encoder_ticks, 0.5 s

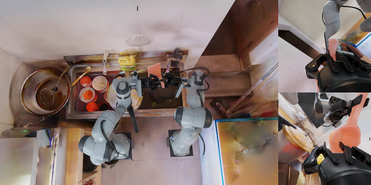R joints 41 9 -57 -143 95 68 -24, 457 -102 366, 14 96 25, 53 -28 80, 59. L joints -31 -22 10 -140 -98 110 -11, 384 -111 514, -3 -100 0, -65 2 -76, 27. Camera 2 0 1794, 24 4 -97, -5 -100 -6
2517,2149,1401,418,3131,2827,1780,59,1696,1795,2158,452,938,3301,1920,27

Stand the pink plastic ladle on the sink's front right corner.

2531,2122,1410,400,3143,2862,1781,19,1696,1798,2158,455,940,3299,1919,0
